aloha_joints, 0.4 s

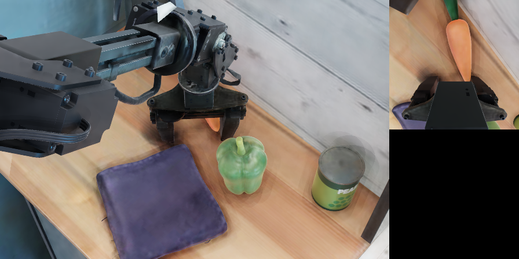R joints 20 41 -5 6 48 -35, 389 150 13, 6 8 -99, 78 -62 0, 50. Camera 123 -142 549, 40 44 -81, 74 -67 0
[0.347, 0.720, -0.085, 0.107, 0.834, -0.607, 1.00]

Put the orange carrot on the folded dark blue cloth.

[0.357, 0.712, -0.069, 0.121, 0.827, -0.620, 1.00]
